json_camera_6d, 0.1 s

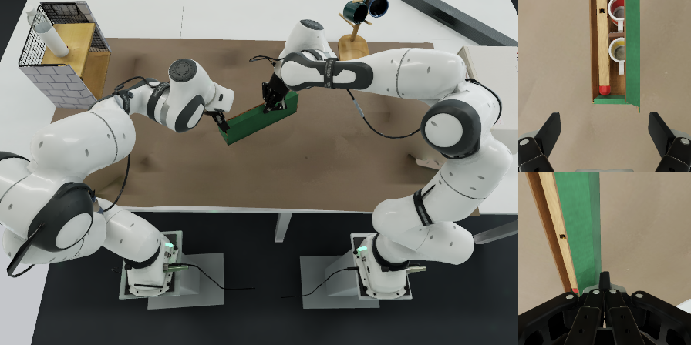R 26 -223 1134, -35 54 77, 50 80 -33, 0. L -135 -195 1100, 14 16 98, 47 86 -21, 88. Camera 1079, 0 -40 -92
{"right": {"position": [0.026, -0.223, 1.134], "rotation": [0.795, -0.269, 0.545, 0.499, 0.800, -0.333], "gripper": 0.000}, "left": {"position": [-0.135, -0.195, 1.100], "rotation": [0.869, -0.493, -0.046, 0.475, 0.856, -0.205], "gripper": 0.088}}

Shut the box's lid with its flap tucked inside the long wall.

{"right": {"position": [0.010, -0.234, 1.157], "rotation": [0.797, -0.247, 0.551, 0.491, 0.797, -0.353], "gripper": 0.000}, "left": {"position": [-0.104, -0.207, 1.122], "rotation": [0.864, -0.503, -0.032, 0.486, 0.847, -0.215], "gripper": 0.087}}
